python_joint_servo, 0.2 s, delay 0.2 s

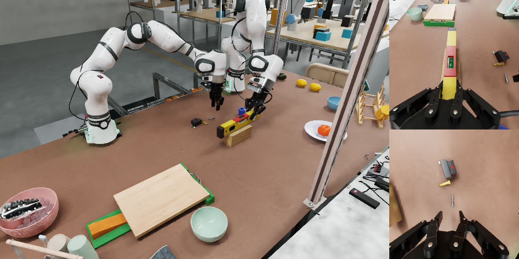R joints 104 47 -40 -91 34 124 154, 208 127 81, -1 -4 -100, -98 17 0, 50. L joints -27 17 -8 -130 -66 153 115, 460 153 117, 2 -57 -82, -100 -1 -2, 33. Camera 1270 -850 857, -67 51 -55, 61 79 -1
right.servo_j([1.818, 0.815, -0.693, -1.585, 0.586, 2.161, 2.695])
right.gripper.move(0.050)
left.servo_j([-0.464, 0.293, -0.141, -2.270, -1.158, 2.666, 2.000])
left.gripper.move(0.033)

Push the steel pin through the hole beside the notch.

right.servo_j([1.826, 0.899, -0.735, -1.490, 0.633, 2.093, 2.707])
left.gripper.move(0.000)
